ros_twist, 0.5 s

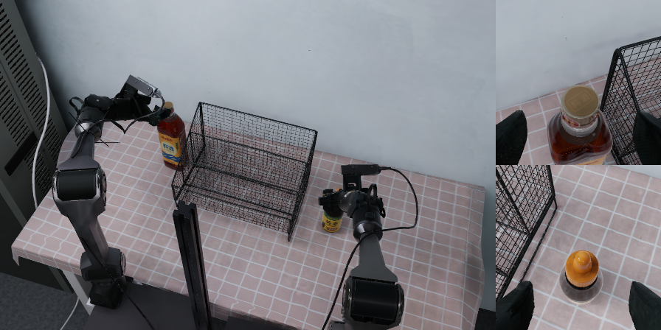R 338 -218 190, 61 20 -77, 32 -95 0, 67. L 432 326 280, 77 -33 -54, -40 -92 0, 71. Camera -447 -192 1223, 61 18 -77, 28 -96 0

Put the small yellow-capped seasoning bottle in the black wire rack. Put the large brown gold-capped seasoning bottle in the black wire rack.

right_twist: {linear: {x: 0.036, y: 0.012, z: -0.055}, angular: {x: -0.01, y: 0.02, z: 0.00}}
right_gripper: {position: 0.065}
left_twist: {linear: {x: 0.037, y: -0.015, z: -0.032}, angular: {x: 0.00, y: 0.00, z: 0.00}}
left_gripper: {position: 0.070}
